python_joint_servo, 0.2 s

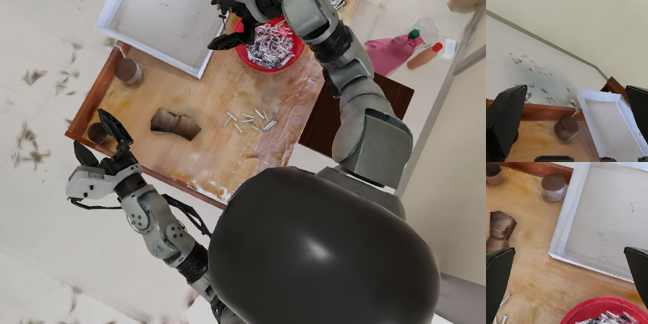R joints -30 -46 -29 -20 -9 76 79, 307 -269 175, 70 33 -63, 40 -91 -4, 82. L joints -33 1 -8 -6 -39 20 4, 397 2 177, 90 -43 6, -39 -74 55, 82. Camera 106 4 704, 7 -14 -99, -88 -47 0
right.servo_j([-0.522, -0.806, -0.499, -0.353, -0.157, 1.331, 1.376])
right.gripper.move(0.082)
left.servo_j([-0.584, 0.021, -0.144, -0.103, -0.685, 0.355, 0.078])
left.gripper.move(0.082)

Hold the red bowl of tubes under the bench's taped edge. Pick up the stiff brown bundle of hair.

left.servo_j([-0.731, -0.067, -0.333, 0.028, -0.873, 0.318, 0.327])
